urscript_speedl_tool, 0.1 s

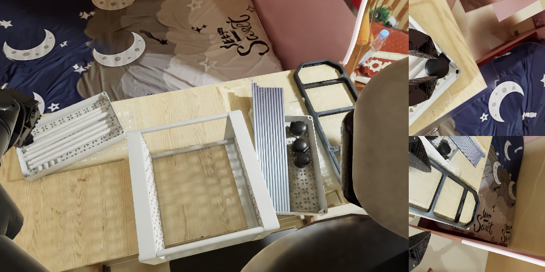R 530 575 406, -46 60 65, 83 4 56, 92. L -534 730 367, -46 88 13, 27 0 96, 27. Camera 767, 0 89 45, 100 0 0

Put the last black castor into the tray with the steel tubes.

speedl(in_tool([0.000, 0.000, 0.000, 0.00, 0.00, 0.00]), a=5) # right
rq_move(0) # right
speedl(in_tool([0.011, 0.008, -0.004, -0.02, 0.03, 0.06]), a=5) # left
rq_move(255) # left
